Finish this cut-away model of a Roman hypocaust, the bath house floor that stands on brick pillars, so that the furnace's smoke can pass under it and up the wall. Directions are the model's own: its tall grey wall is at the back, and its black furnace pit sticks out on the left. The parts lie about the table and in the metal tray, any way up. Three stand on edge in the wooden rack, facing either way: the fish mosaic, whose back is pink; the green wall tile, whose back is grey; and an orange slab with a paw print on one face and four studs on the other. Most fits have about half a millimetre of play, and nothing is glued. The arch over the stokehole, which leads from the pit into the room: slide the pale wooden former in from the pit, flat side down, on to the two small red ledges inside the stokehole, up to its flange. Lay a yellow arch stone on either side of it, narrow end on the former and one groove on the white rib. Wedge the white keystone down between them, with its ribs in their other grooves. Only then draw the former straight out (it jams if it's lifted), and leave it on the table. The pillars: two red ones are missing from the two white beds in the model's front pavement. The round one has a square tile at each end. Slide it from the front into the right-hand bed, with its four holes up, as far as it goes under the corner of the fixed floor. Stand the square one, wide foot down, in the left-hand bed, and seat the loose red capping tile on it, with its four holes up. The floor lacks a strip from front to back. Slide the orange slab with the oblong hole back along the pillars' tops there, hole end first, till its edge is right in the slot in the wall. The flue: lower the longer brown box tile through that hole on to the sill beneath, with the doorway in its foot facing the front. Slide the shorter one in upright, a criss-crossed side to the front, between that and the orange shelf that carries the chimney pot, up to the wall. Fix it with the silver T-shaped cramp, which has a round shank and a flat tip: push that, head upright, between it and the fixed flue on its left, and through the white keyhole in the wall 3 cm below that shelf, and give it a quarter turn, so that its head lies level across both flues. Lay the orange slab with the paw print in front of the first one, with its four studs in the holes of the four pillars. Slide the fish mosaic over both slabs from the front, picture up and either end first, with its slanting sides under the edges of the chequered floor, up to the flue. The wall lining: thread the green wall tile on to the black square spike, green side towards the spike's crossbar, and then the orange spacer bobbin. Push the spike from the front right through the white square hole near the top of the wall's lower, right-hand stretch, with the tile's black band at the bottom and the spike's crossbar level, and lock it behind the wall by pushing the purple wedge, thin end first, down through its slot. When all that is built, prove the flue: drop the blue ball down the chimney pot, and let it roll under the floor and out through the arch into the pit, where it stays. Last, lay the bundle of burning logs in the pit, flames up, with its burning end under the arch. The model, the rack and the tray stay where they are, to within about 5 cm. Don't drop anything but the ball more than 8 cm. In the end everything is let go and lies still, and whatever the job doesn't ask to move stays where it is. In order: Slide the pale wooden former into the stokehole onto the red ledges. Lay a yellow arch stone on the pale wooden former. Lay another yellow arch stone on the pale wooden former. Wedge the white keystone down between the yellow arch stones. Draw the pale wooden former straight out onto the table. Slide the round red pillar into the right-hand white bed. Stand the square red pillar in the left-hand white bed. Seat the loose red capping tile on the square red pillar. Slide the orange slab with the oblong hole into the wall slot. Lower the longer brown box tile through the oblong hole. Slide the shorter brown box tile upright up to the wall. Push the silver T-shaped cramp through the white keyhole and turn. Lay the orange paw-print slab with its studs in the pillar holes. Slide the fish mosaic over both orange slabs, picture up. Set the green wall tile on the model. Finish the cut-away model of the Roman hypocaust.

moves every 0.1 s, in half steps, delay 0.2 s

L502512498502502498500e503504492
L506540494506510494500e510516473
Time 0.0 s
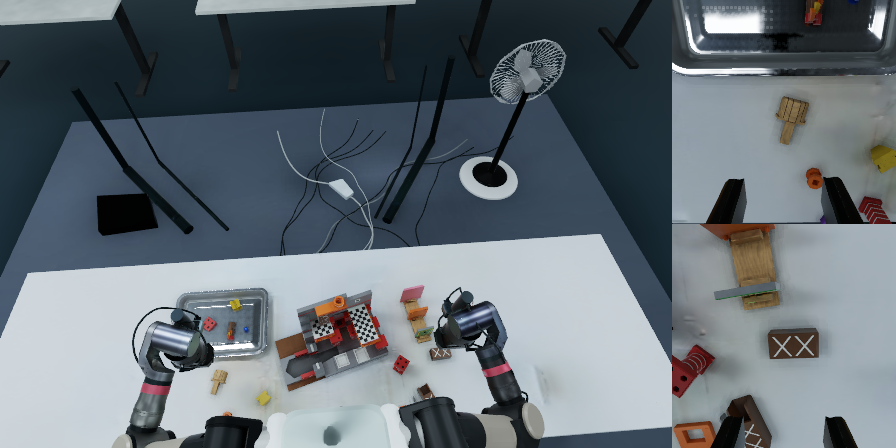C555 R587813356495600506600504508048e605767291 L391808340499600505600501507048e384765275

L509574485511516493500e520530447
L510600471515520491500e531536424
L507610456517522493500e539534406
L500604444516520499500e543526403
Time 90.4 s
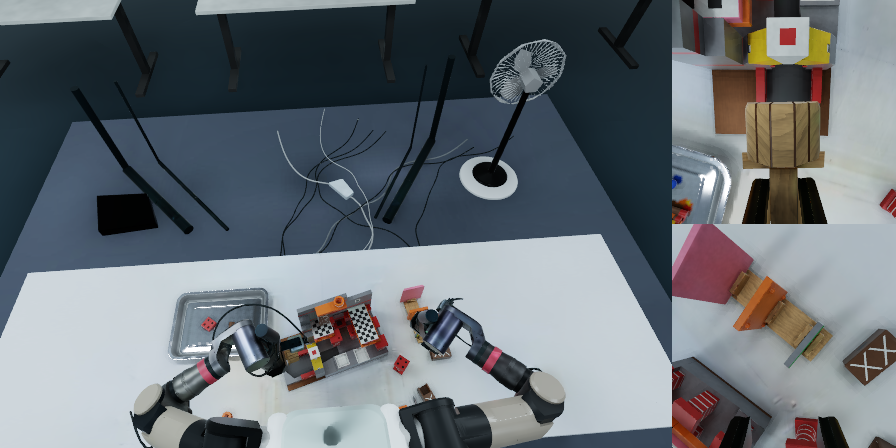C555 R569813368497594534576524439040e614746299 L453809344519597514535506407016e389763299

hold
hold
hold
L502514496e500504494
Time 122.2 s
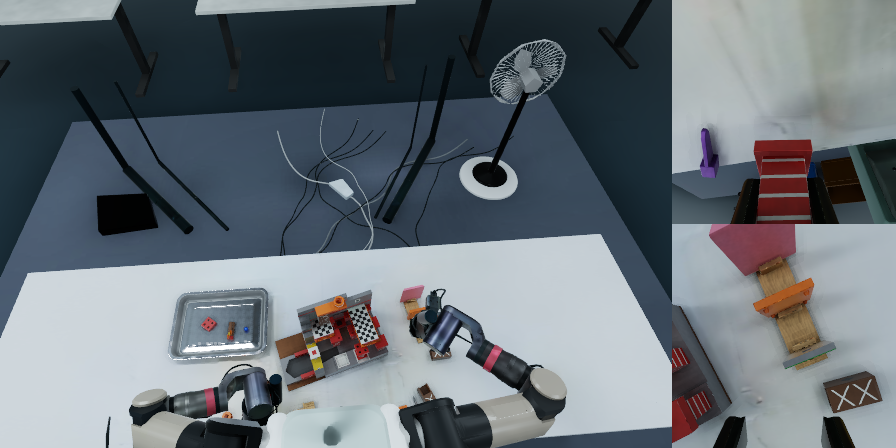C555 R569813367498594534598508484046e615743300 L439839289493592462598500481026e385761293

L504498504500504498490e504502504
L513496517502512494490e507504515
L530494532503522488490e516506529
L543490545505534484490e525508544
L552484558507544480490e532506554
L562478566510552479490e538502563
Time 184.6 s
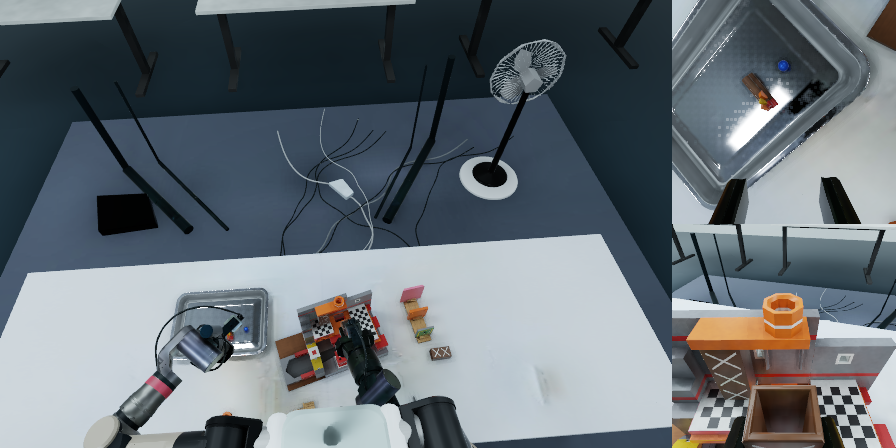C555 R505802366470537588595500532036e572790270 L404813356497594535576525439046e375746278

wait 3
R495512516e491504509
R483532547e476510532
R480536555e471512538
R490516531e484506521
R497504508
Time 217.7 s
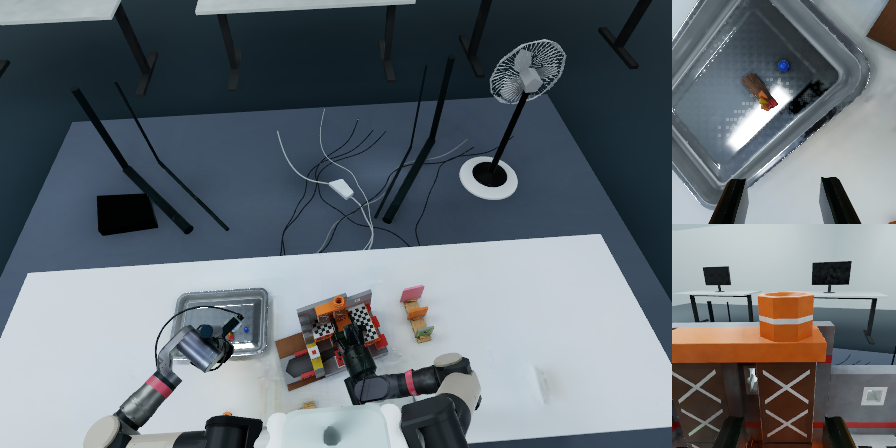C555 R501811378466500594594501534047e577776318 L404813356497594535576525439046e375746278

R506500496
R504500496
R504500496
R504500498
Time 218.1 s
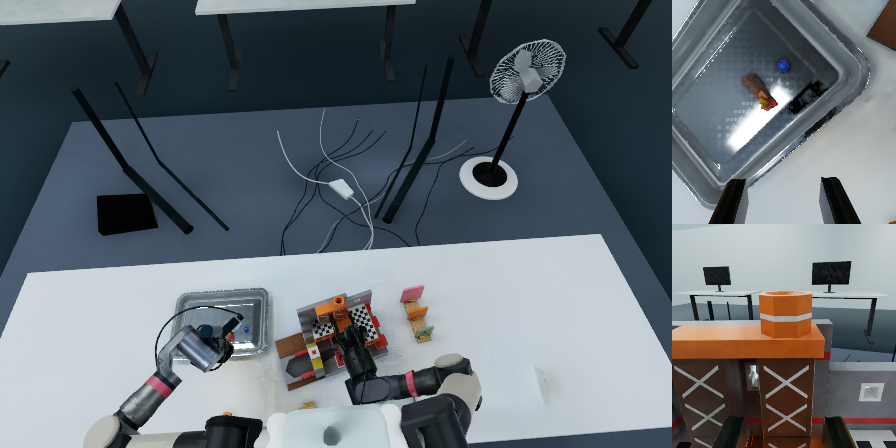C555 R501811377466500594594501534047e577776318 L404813356497594535576525439046e375746278

hold
hold
hold
hold
hold
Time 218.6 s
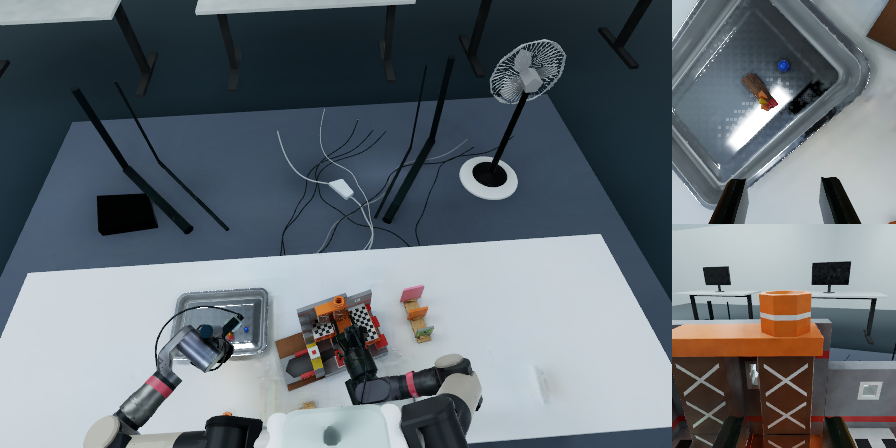C555 R501811377466500594594501534047e578776317 L404813356497594535576525439046e375746278

R512502467e513502487
R535500402e535506464
R542504385e541506457
R524506438e522502475
R507500486
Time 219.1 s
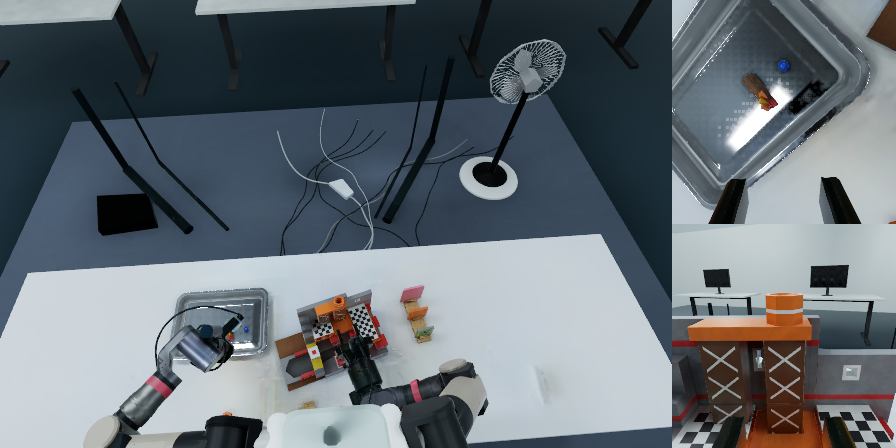C555 R507811362466500594594500534047e581777314 L404813356497594535576525439046e375746278

hold
hold
hold
hold
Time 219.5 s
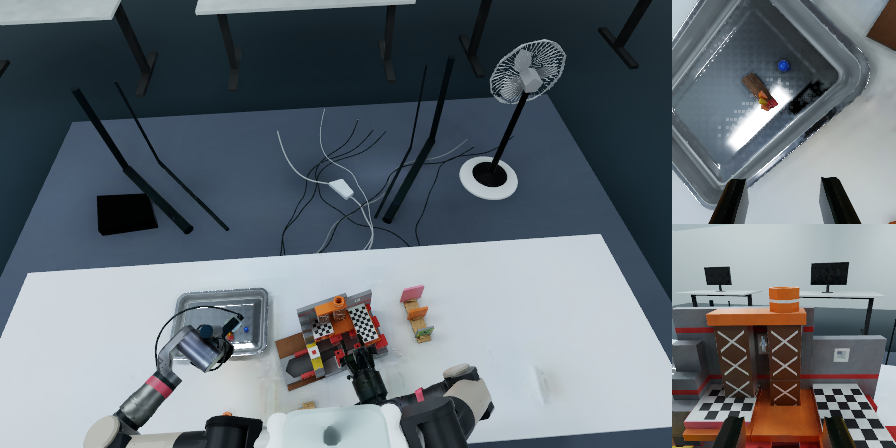C555 R508811360466500594594500534047e585776310 L404813356497594535576525439046e375746278

R519510493498502500500e511498493
R570532473494506498500e540488473
R635556437486510493500e576474447
R683564403481510491500e599454425
R703554374477510490500e606434415
R700534360475510488500e596420416
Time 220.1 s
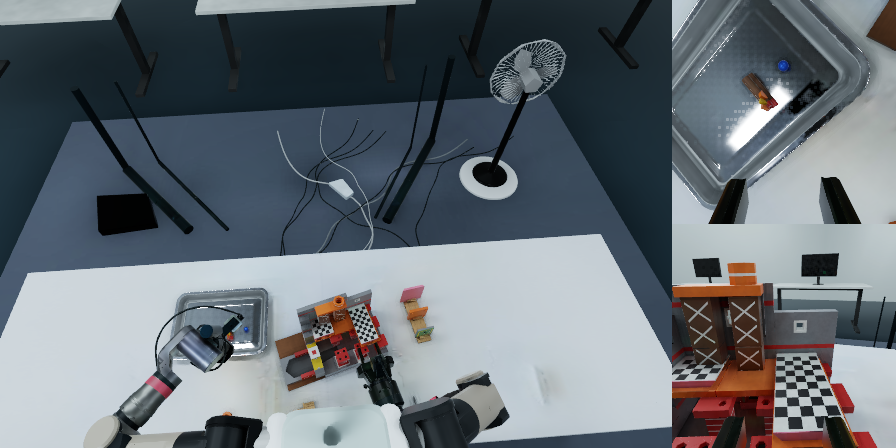C555 R531819350471508595596501529047e596771302 L404813356497594535576525439046e375746278

R674510362475506490500e577414427
R632494383478504492500e556422446
R579490425486502495500e532448468
R530494468494502500500e511478489
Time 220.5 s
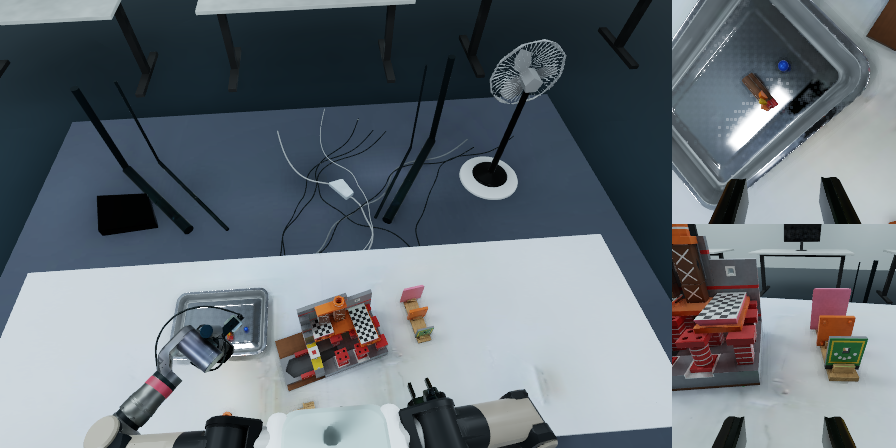C555 R567822323477525594597499524047e612758289 L404813356497594535576525439046e375746278

R507498492
hold
hold
hold
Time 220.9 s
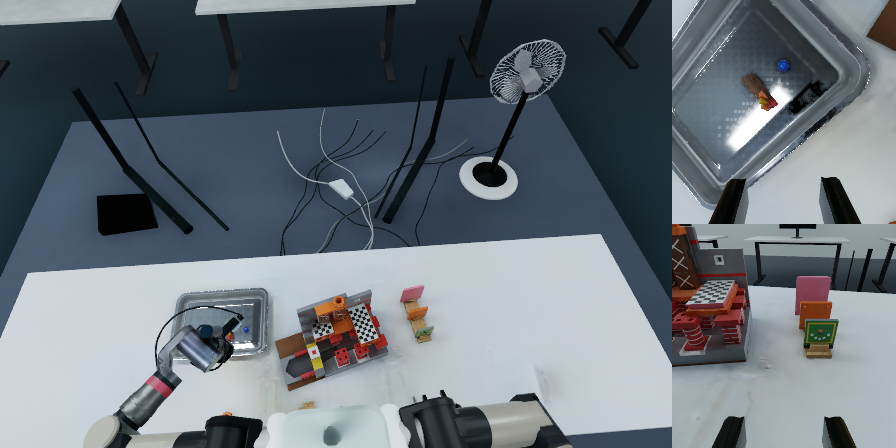C555 R570821319478527594597499523047e614754284 L404813356497594535576525439046e375746278

R492510475494500500500e499506488
R480524420484502497500e495516456
R469530376476504496500e491522427
R471522392478504496500e490516435
R488510449488502499500e496506468
R497502490
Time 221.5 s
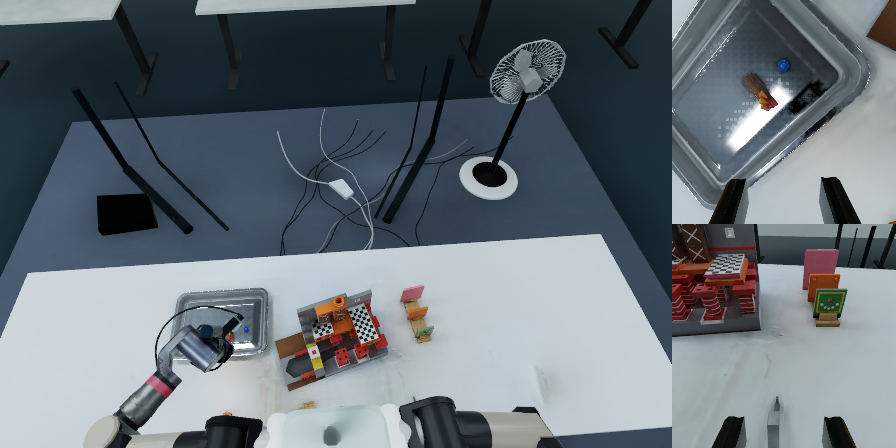C555 R566826301480540590598500522047e613756277 L404813356497594535576525439046e375746278

hold
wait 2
R500516498e494512498
R500550498e480534495
R500576502e468552496
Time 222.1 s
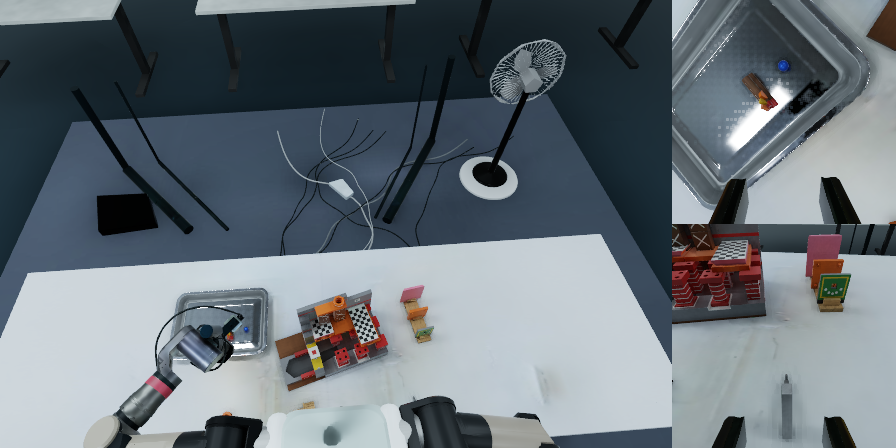C555 R565827299481541589598500521047e612758274 L404813356497594535576525439046e375746278

R498562506e470546498
R498528504e484522499
R498508500
hold
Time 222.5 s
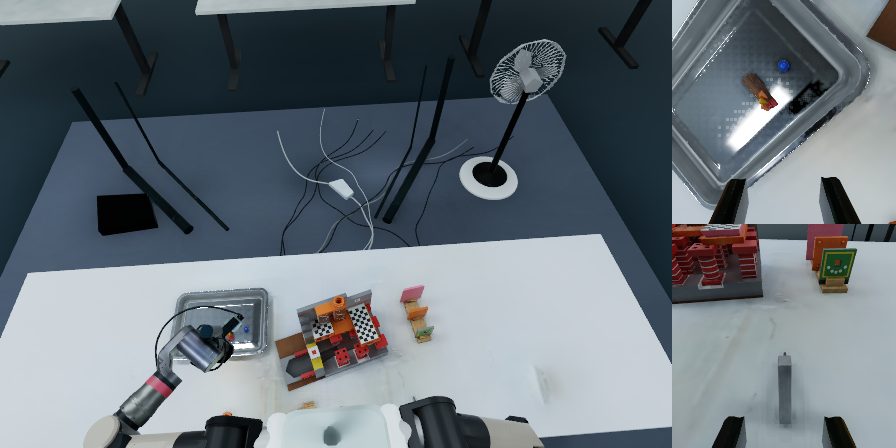C555 R565838300481541589598500521047e608764274 L404813356497594535576525439046e375746278

hold
hold
hold
R497504508500500500481
R497506514500500500481
